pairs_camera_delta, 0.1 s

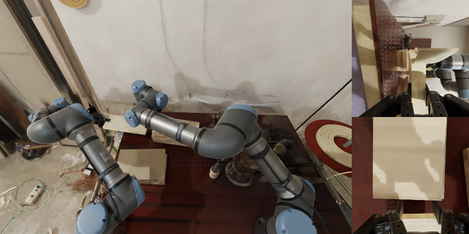R -153 51 1046, 10 67 74, -16 74 -65, 56. L -445 30 1093, 99 11 -11, -1 -67 -75, 23. Camera 923, -1 -66 -75

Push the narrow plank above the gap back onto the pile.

R: position x=-1 y=-15 z=-17 | L: position x=-1 y=+12 z=-16 rotation rx=+0.1 ry=-0.1 rz=+0.1 grip=-23
